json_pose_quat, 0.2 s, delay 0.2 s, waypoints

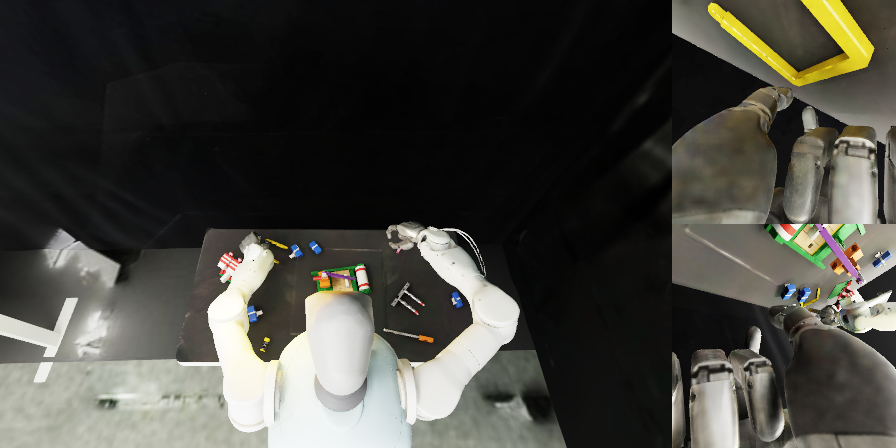R 573 -222 197, 5 53 -85, -100 -2 -8, 19, tips -35 -82 200, -31 -104 199, -18 -76 102, 2 -77 94, 20 -85 82. L 668 326 41, 44 -24 -87, 46 89 -1, 19, tips -44 85 194, -43 112 194, -20 77 100, 0 79 94, 18 86 83. Camera -91 25 1366, 54 -2 -84, -2 -100 1
{"right": {"position": [0.573, -0.222, 0.197], "rotation": [0.218, -0.693, 0.666, 0.170], "gripper": 0.019, "thumb": [-0.035, -0.082, 0.200], "index": [-0.031, -0.104, 0.199], "middle": [-0.018, -0.076, 0.102], "ring": [0.002, -0.077, 0.094], "little": [0.020, -0.085, 0.082]}, "left": {"position": [0.668, 0.326, 0.041], "rotation": [0.251, 0.230, 0.938, -0.065], "gripper": 0.019, "thumb": [-0.044, 0.085, 0.194], "index": [-0.043, 0.112, 0.194], "middle": [-0.020, 0.077, 0.100], "ring": [0.000, 0.079, 0.094], "little": [0.018, 0.086, 0.083]}}

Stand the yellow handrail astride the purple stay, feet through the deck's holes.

{"right": {"gripper": 0.020, "thumb": [-0.035, -0.083, 0.200], "index": [-0.031, -0.104, 0.198], "ring": [0.002, -0.078, 0.094]}, "left": {"position": [0.668, 0.328, 0.046], "rotation": [0.264, 0.207, 0.939, -0.074], "gripper": 0.021, "thumb": [-0.044, 0.086, 0.193], "index": [-0.043, 0.111, 0.193], "middle": [-0.021, 0.077, 0.100]}}
